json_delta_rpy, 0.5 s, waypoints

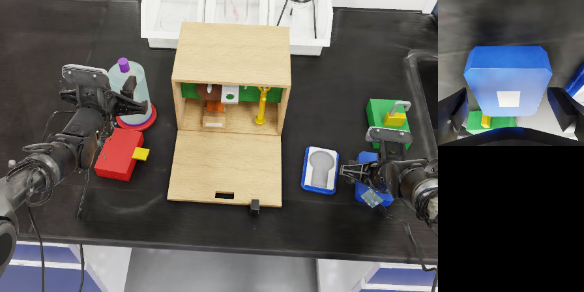R 502 -316 26, 54 -7 -84, 13 99 1, 88. L 604 232 175, 96 -12 -24, 13 99 1, 49. Camera 17 -17 816, 56 4 -82, 7 -100 0

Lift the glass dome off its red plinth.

{"right": {"position": {"x": -12.0, "y": 1.1, "z": 15.9}, "rotation": {"roll": -0.1, "pitch": 1.3, "yaw": -0.4}}, "left": {"position": {"x": 0.0, "y": -0.9, "z": 10.7}, "rotation": {"roll": -0.5, "pitch": -1.3, "yaw": 0.1}, "grip": 0.55}}
